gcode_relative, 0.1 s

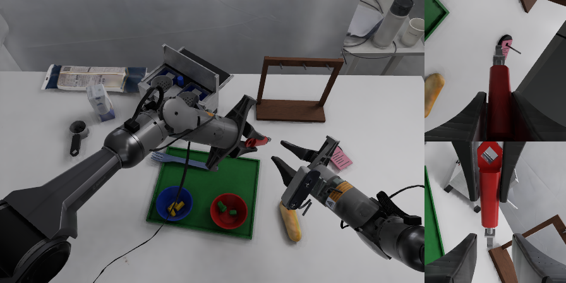R 369 -161 163, 79 56 -25, 55 -45 71, 30. L 392 -102 175, 22 -73 -64, 53 -46 71, 19. Camera 39 -18 722, 54 0 -84, 0 -100 0

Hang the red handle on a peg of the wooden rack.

T1 G91 G1 X0.0 Y0.0 Z0.0 A0.0 B0.0 C0.0 S30.8
T2 G91 G1 X0.1 Y0.2 Z-0.4 A0.0 B-0.2 C0.0 S0.0
